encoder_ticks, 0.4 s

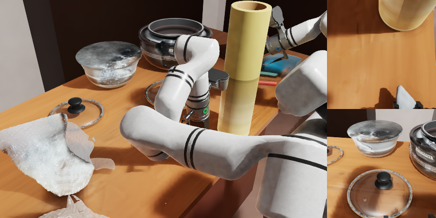R joints 15 84 -50 -120 -115 -93 182, 430 -315 160, 78 22 -58, 27 -96 0, 62. L joints -77 -96 104 88 105 108 -172, 306 7 44, 3 -20 -98, -99 -12 0, 30. Camera -81 572 630, 57 -61 -55, -73 -68 0
2220,3006,1476,685,742,985,4117,62,1170,952,3231,3048,3241,3275,95,30

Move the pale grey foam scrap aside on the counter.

2220,3006,1476,685,742,985,4117,62,1169,922,3257,3085,3243,3265,93,20
